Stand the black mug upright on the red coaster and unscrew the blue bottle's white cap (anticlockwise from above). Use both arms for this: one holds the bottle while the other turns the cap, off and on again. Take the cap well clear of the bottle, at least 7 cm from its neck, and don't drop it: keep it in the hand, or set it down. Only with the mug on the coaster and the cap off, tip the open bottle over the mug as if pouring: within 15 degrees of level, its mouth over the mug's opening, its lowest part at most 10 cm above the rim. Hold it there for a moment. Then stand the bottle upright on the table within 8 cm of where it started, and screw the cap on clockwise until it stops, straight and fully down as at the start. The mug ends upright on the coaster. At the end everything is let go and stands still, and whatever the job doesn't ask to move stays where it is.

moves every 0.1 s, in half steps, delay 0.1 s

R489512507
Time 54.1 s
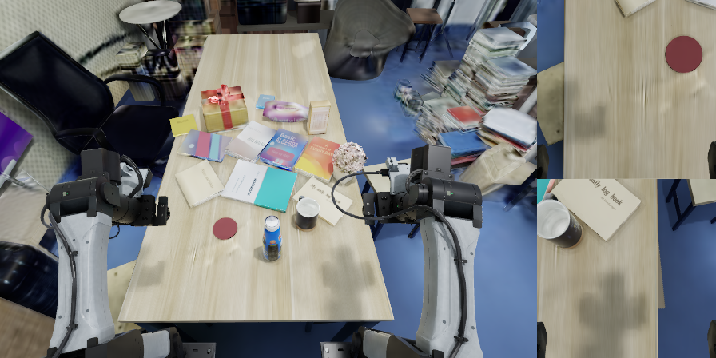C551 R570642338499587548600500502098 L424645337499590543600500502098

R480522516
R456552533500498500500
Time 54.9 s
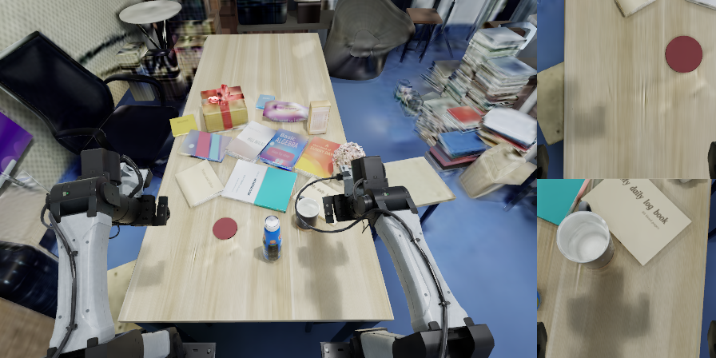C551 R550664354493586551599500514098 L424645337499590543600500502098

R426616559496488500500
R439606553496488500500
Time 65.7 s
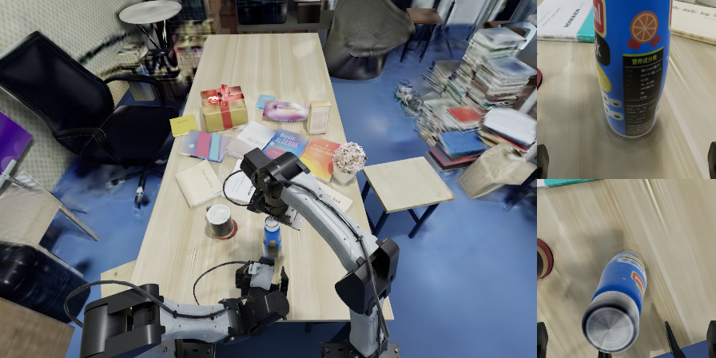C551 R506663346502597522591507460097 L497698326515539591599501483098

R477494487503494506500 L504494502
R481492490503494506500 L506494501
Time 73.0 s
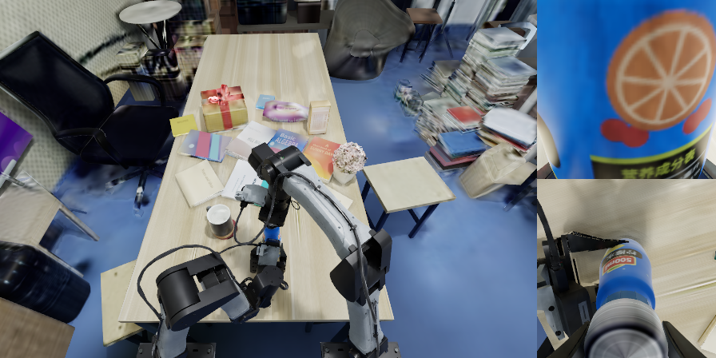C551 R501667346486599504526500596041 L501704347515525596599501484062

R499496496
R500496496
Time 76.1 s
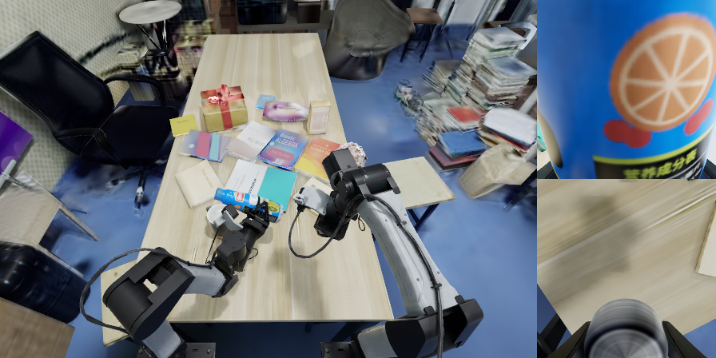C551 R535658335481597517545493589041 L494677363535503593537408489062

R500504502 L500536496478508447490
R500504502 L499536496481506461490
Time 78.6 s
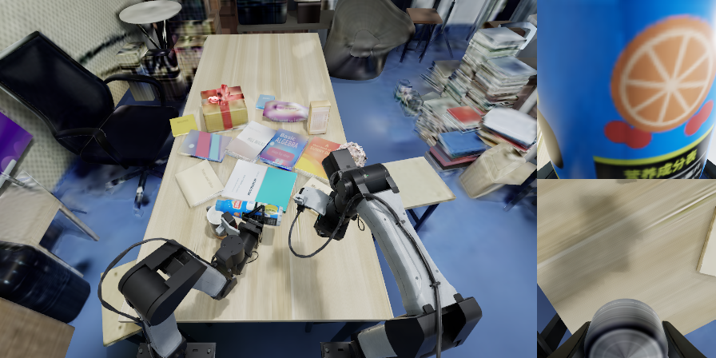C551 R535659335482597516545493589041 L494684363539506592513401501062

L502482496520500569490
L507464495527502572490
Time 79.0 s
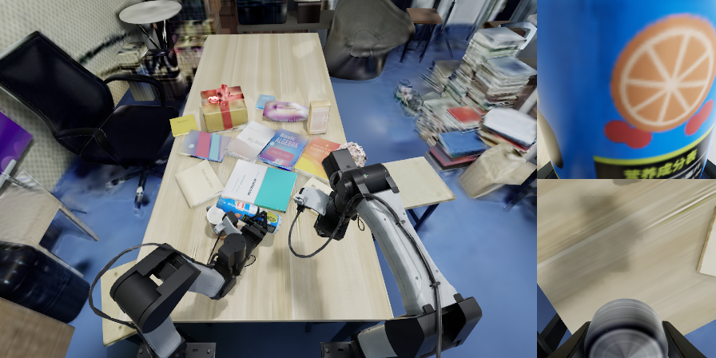C551 R535659335482597516545493589041 L492690361537519591547412500062

L525466477530502580490
L525466477532500581490
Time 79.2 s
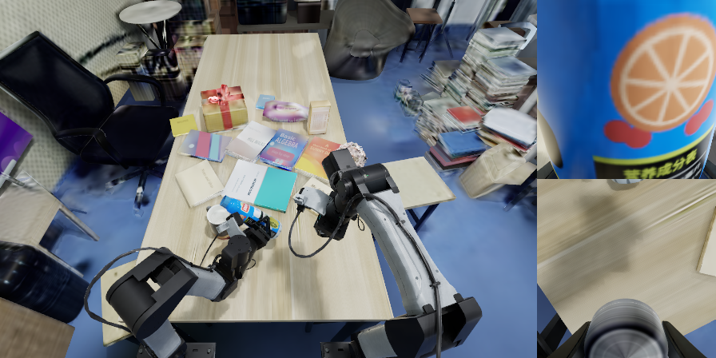C551 R535659335482597516545493589041 L494692359535524591564424496062

L523472477530498580490
L521476476530498580490
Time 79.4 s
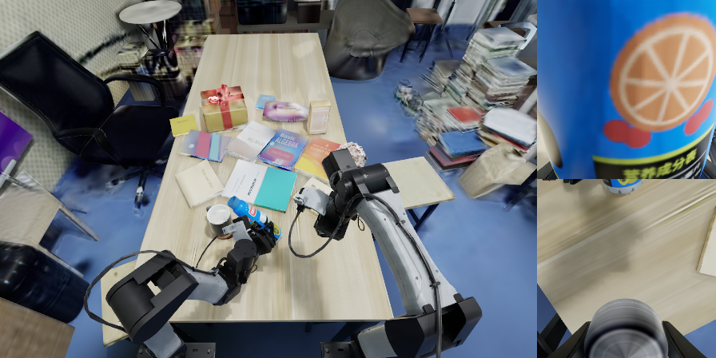C551 R535659335482597516545493589041 L496693355532527591579439490062

L521482474530496580490
L522492472528494580490
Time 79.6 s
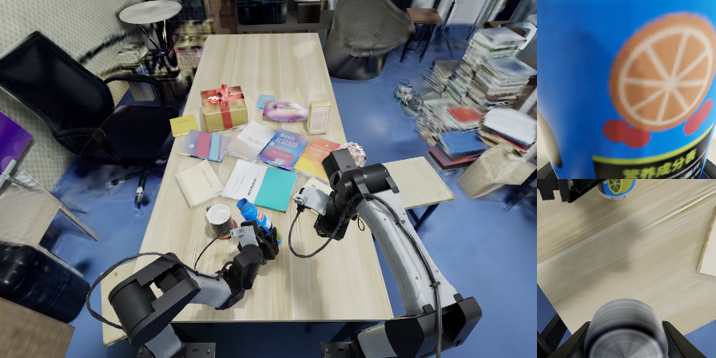C551 R535659335482597516545493589041 L497694353530528591587453486062

R485500504 L519516474523494573490
R471502508500498500490 L515534476518492565490
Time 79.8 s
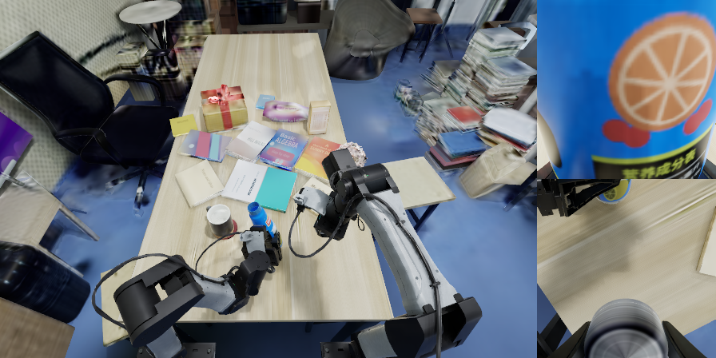C551 R535659335482597516545493589041 L500695349525527593595476481062

R433506522498494498490 L510534485515492542490
R399506532496492498490 L507528493511492524490
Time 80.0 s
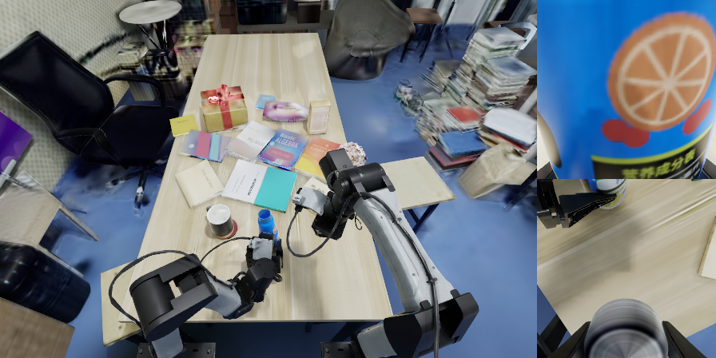C551 R532660336482597515543495590041 L500700347521528594598492480062

R380504542497488496490 L504512499509492511490
R378504543497488494490 L504504500507492507490
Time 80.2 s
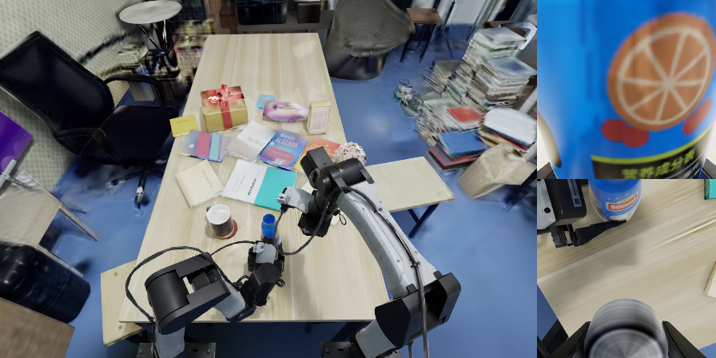C551 R526661337481598512539497592041 L501703347519527594598497481062

R395504535497488494490 L506500499505494505490
R414506530497488494490 L506502499503496504490
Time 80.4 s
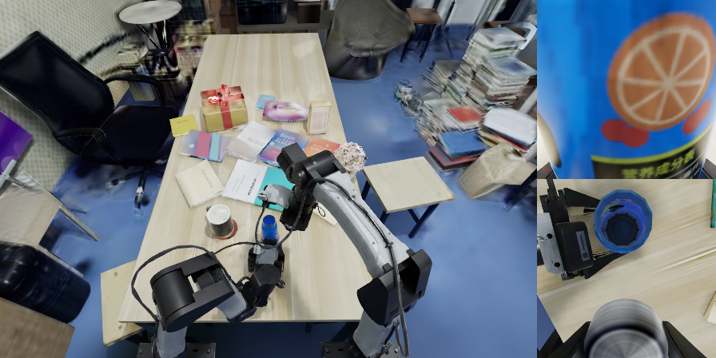C551 R512664342482598507533499594041 L500704347518526595598498482062

R445502521501490494490 L508502499
R462498515502492496490 L508502499
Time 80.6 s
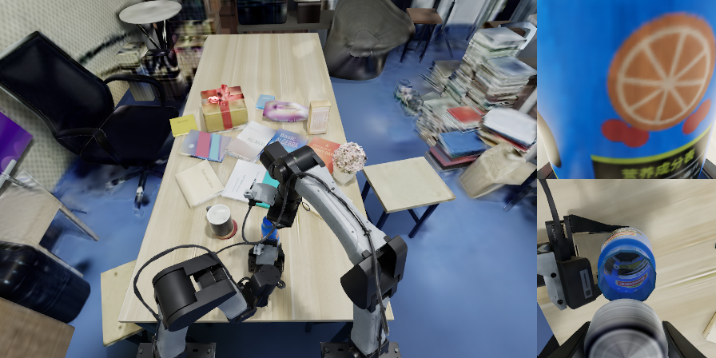C551 R505665345483599504529501596041 L500704347517525595598499483062

R481498506504496497490 L508500499
R492502503 L508500499
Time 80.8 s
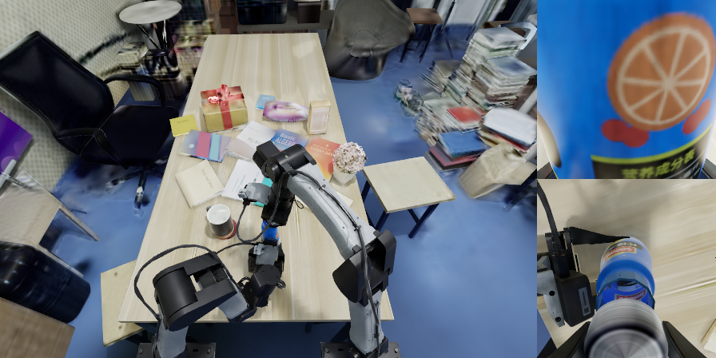C551 R502666346484599503527501596041 L500704347517525595599499483062

L508500499
L508500499
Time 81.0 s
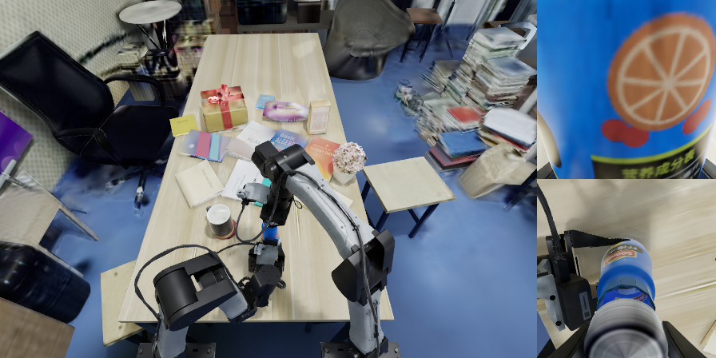C551 R502666346484599503527501596041 L500704347516525595599499483062

R500498496 L506500499
R500498496 L504500499
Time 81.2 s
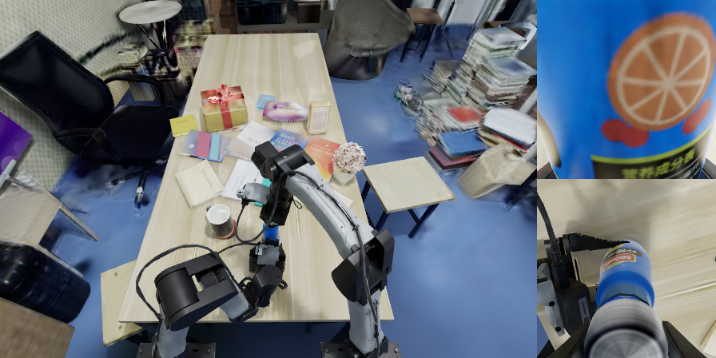C551 R502667346484599504527501596041 L501704347515525596599501484062

R500498496
R502496498
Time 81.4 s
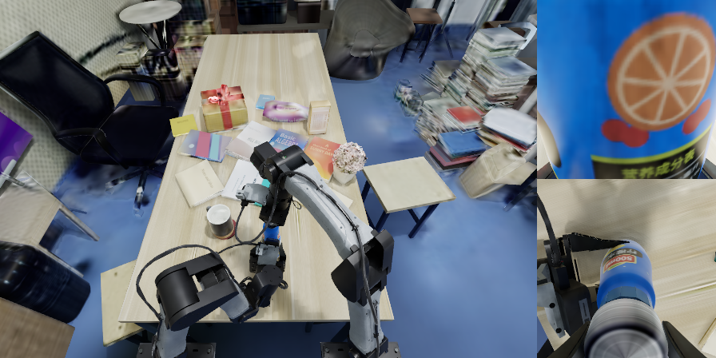C551 R502667346484599504527500596041 L501704347515525596599501484062

R502496498
R502496498
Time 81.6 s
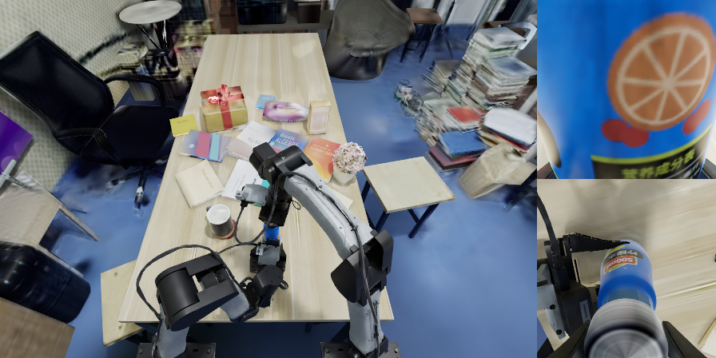C551 R501667346485599504526500597042 L501704347515525596599501484062

R502496498
R502496498
R502496498
R502496498
R502496498
R502496498
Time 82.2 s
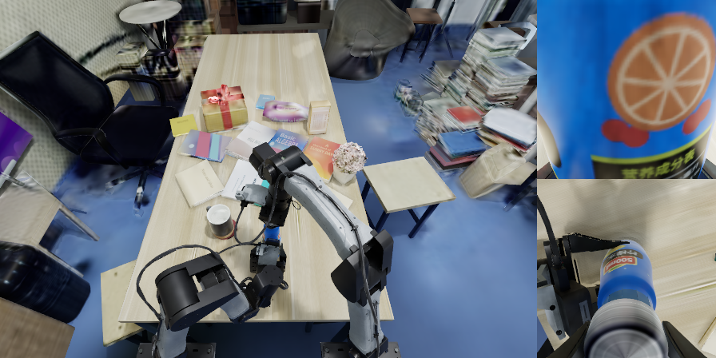C551 R501667346485599504526500596042 L501704347515525596599501484062

R500496500
hold
hold
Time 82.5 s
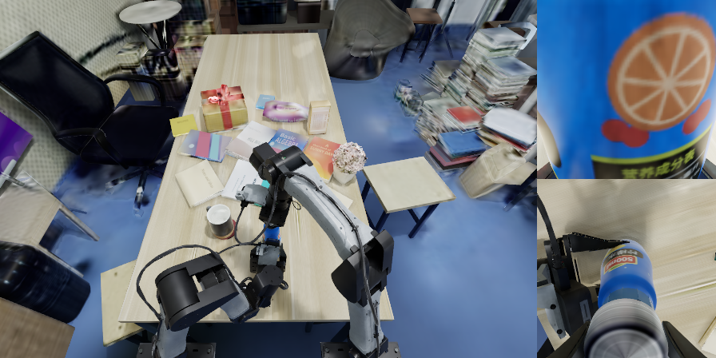C551 R502667345485599504527500596042 L501704347515525596599501484062

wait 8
R500502502
R500506502
R500516500
R500524500
R502530496498504500490
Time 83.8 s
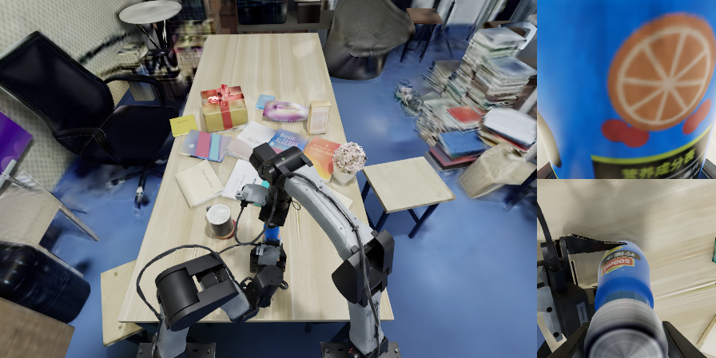C551 R501668346485599505527499596042 L501704347515525596599501484062

R504534497496508500490
R504530497498530500490
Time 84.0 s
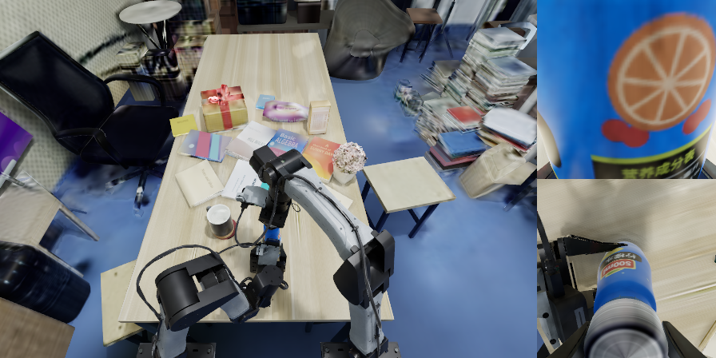C551 R501670346485599505527499596042 L501704347515525596599501484062

R504522497498548500490
R504514497498584500490
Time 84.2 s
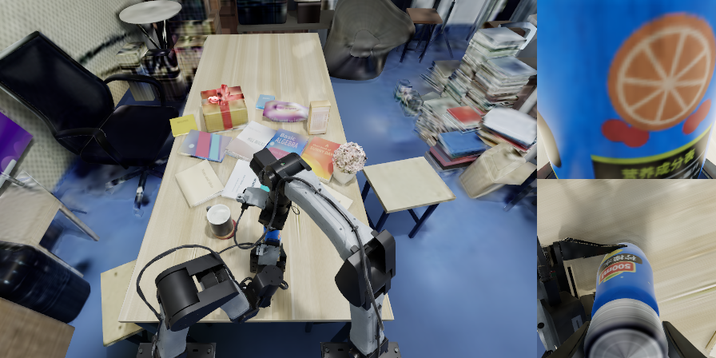C551 R501672346485599506534499594042 L501704347515525596599501484062

R504514497496612500490
R504510499496634501490
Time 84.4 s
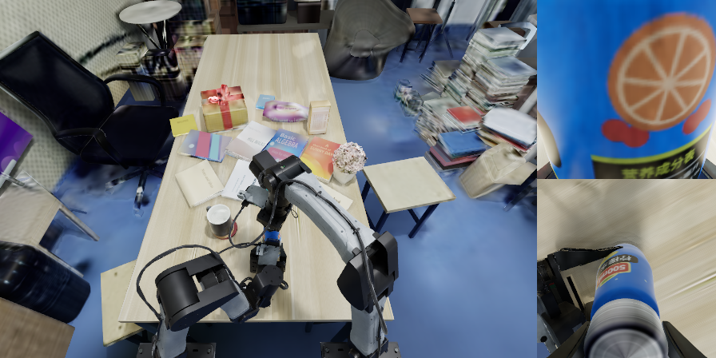C551 R501672346486599509551499586042 L501704347515525596599501484062

R506508499496646501490
R506508499496646501490
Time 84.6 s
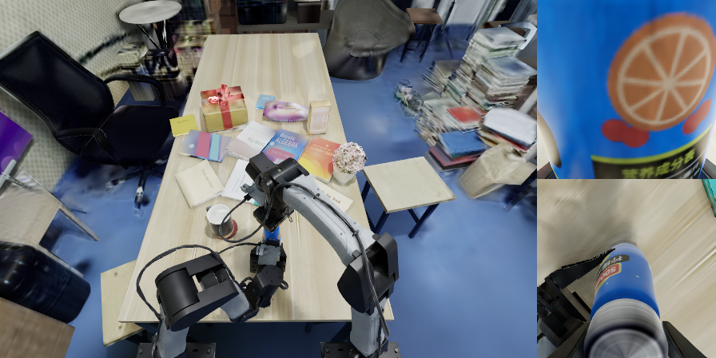C551 R501672346490599513576499565042 L501704347515525596599501484062

R506508499496644501490
R504506502498628502490
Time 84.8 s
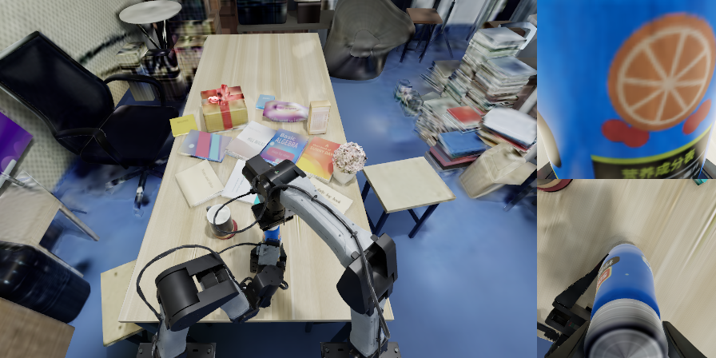C551 R502672346494599515594500535042 L502704346516525595599501483062

R497506506500616502490 L496500501
R497506506502596502490 L494500501
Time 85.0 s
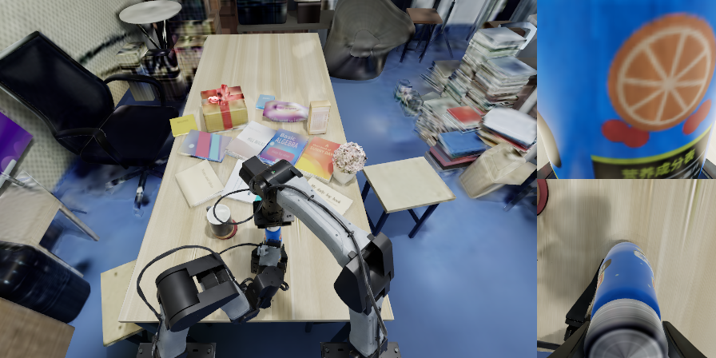C551 R502672345498599515599500511042 L502704346517525595598500482062

R497504506502584500490 L494500501
R497504506502568500490 L494500501
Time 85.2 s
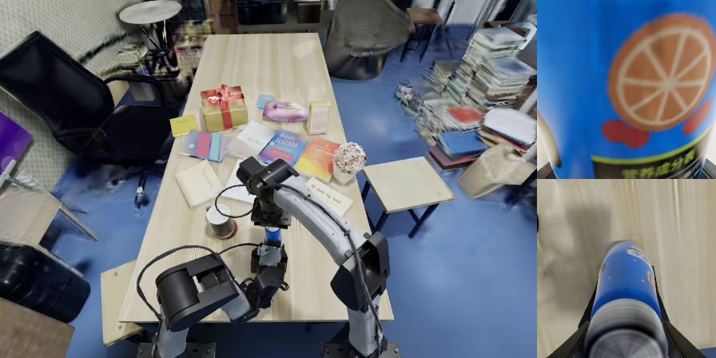C551 R502672345502599515598500481042 L502704346517525595598501482062

R495504507502558500490 L494500501
R495504505502550500490 L494500501
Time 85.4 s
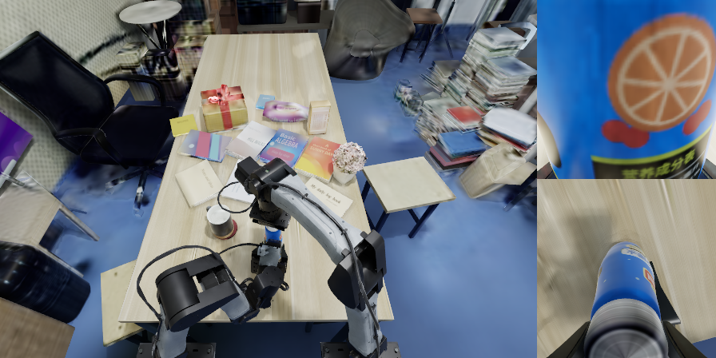C551 R503672345505599514594500466042 L503704346517525595598501482062

R495506505502546500490 L494500501
R500500500500500500490 L490500503
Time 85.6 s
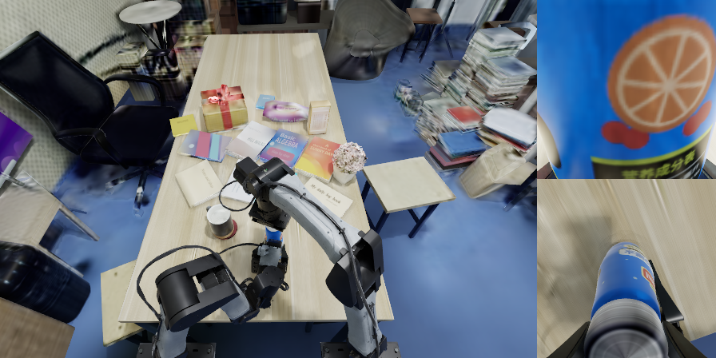C551 R503672345507599514592499460042 L503704346519525595598500480062

R500500500500500500490 L485500504502492502490
L485500504501492504490
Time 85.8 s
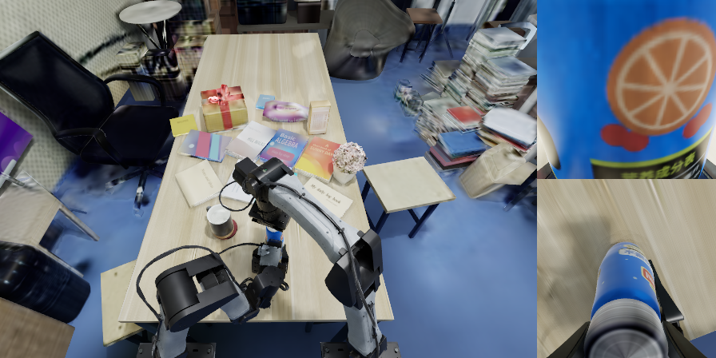C551 R503672345508599514591498459042 L504704346520525595598499480062

L488500502502494502490
L490500503502494502490
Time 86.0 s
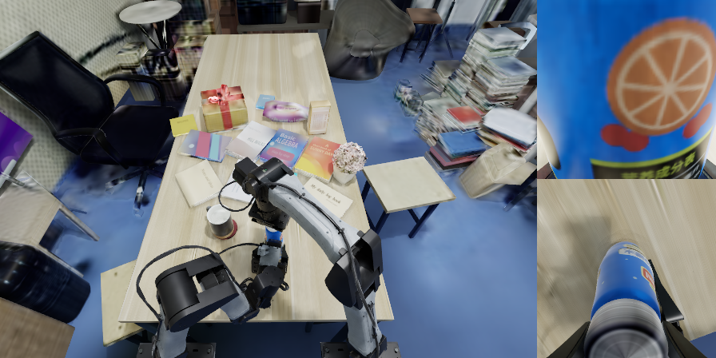C551 R503672345507599514592499460042 L503704346519525595598500481062

L492500503
L492500503
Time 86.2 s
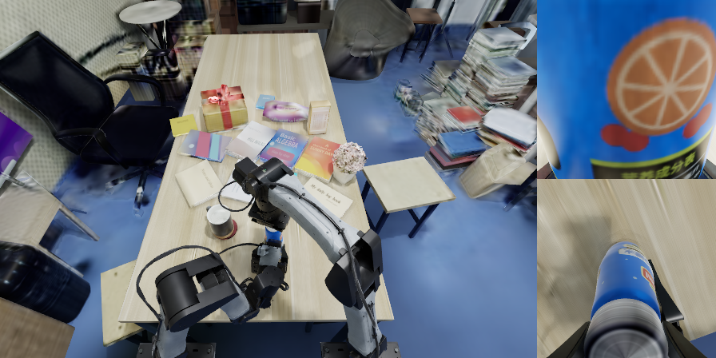C551 R503672345507599514592499460042 L503704346518525595598500481062

R502500500500504500533 L492500503502496502537
R502500500500504500533 L494500503502496502537
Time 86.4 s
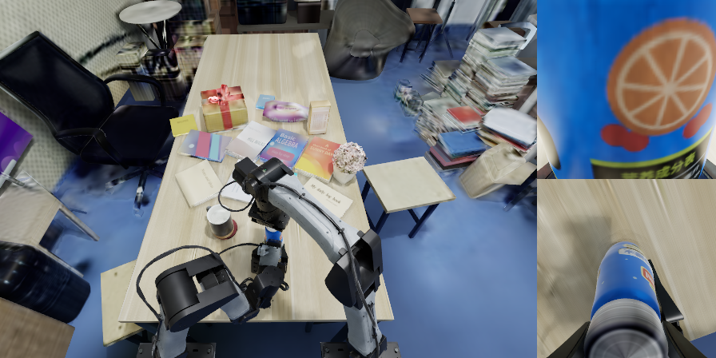C551 R503672345507599514592499460042 L503704346518525595598500481062

R502500500500502500527 L496502501500498500528
L515506494498510500500
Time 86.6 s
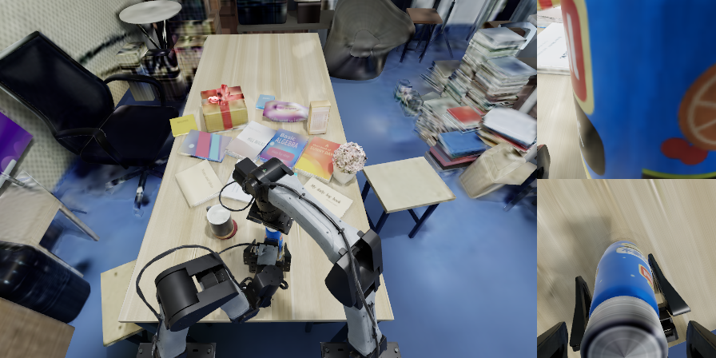C551 R503672344508599513591499458073 L500703347512524596599501487097

R500490500 L521506478496514498500
R500480500504496500500 L518506466496514498500
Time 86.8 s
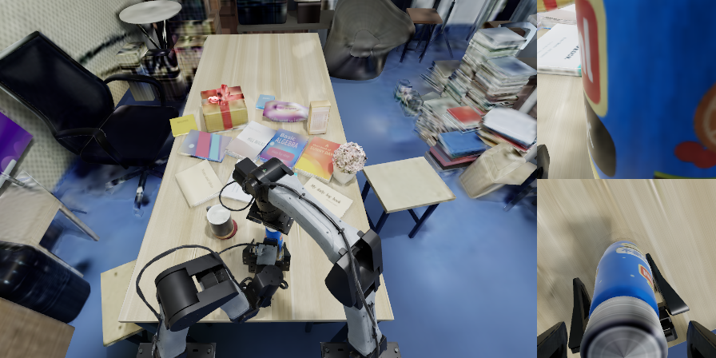C551 R503672344508599513590498457073 L499703347510523597599502489097

R502458496519496512500 L508498435492512499500
R507444493533496524500 L505484408488510499500
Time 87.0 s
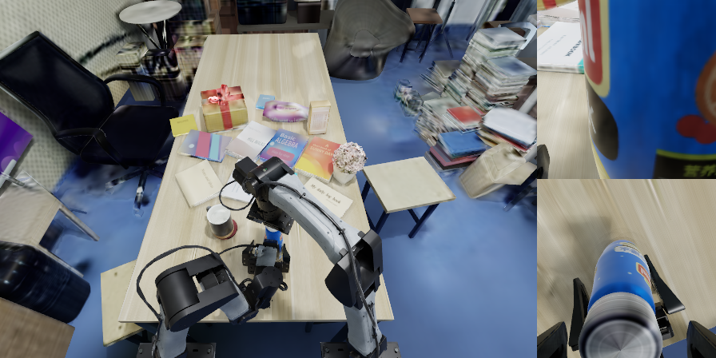C551 R503671344507599514591500457073 L498705345511525596599504488097

R523434475542498531500 L504458406485508490500
R533436462546498532500 L504440418484502482500
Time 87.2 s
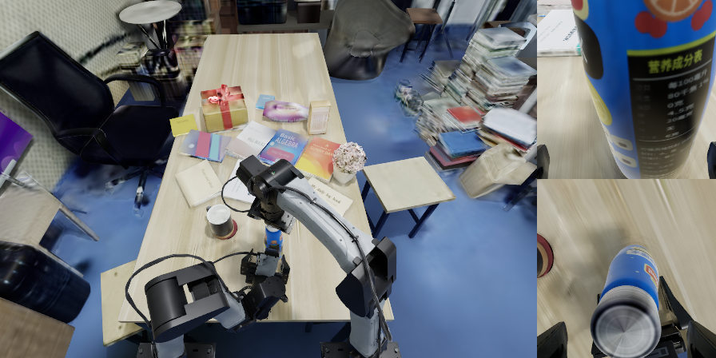C551 R503666344498597525590513458073 L498706337512531594598511484097

R534458456539498523500 L502440432483500478500
R534476456530498516500 L511438441485498472500
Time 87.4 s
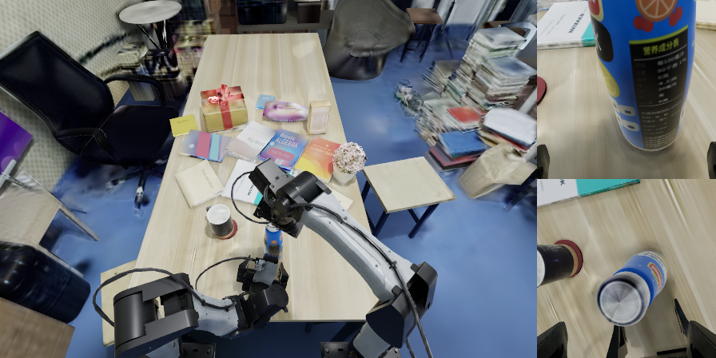C551 R506658341486591540587530461073 L495703330510538592598514483097

R526498469517498506500 L525440461492498467500
R519506478508498501500 L530448471496500467500
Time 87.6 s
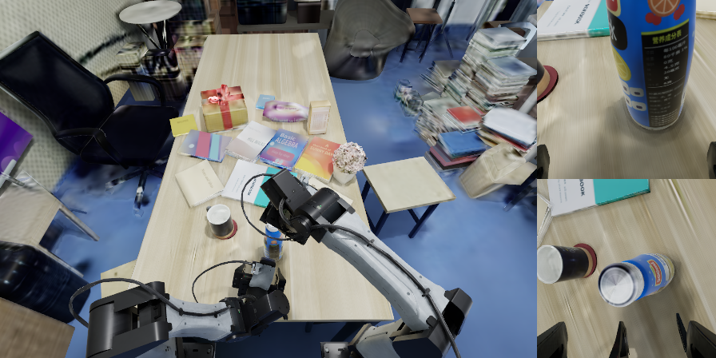C551 R509655337481586548585539465073 L494700326510541591598513484097

R507514491 L524466483497500475500
R500518498 L524474487497502479500
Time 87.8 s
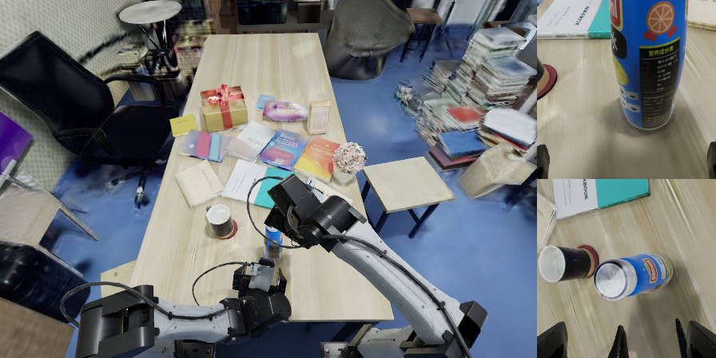C551 R510654335479584550584541465073 L494697324510541590598509485097

R498518502 L525476491498504482500
R498516502 L525478491498504484500
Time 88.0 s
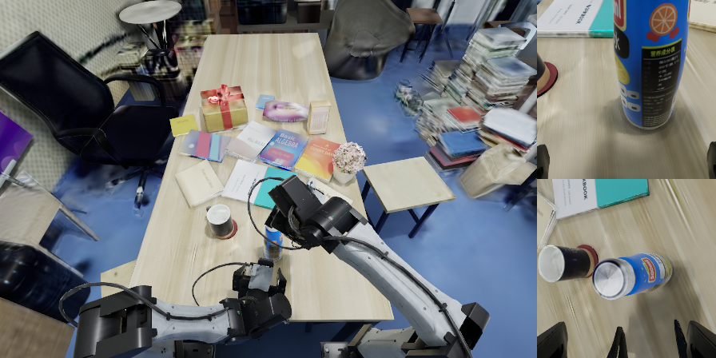C551 R511654335479584550584541465073 L494697324510542590599507486097

R498516502 L525478491500506486500
R498516502 L525478491499506488500
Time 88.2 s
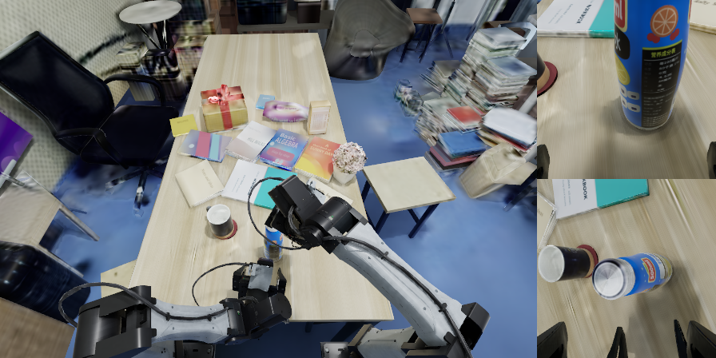C551 R511654335480584550584541465073 L495697324510542590599506486097

R498514500 L519484494499504490500
R498508500 L513492496499504494500
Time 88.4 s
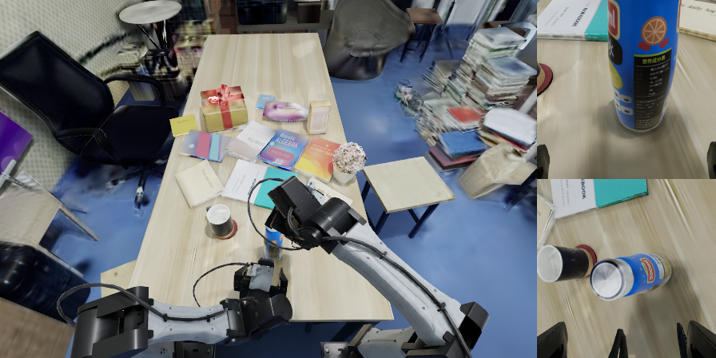C551 R511655335480584550585541465073 L496695323512541591599503485097

R498506500 L506500497
R498504502 L504502497
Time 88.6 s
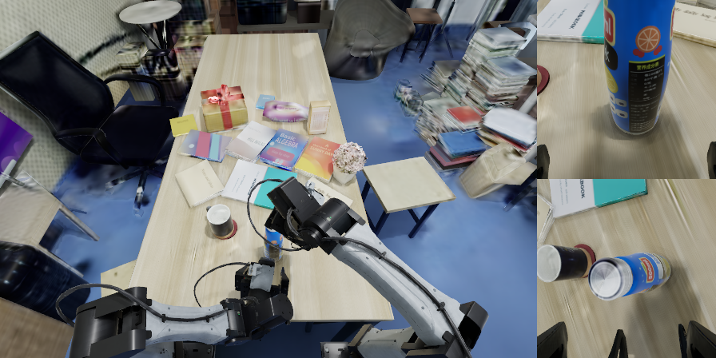C551 R511655335480584550585540465073 L497694323513540590599501485097

R498504502 L502502498
R500504502
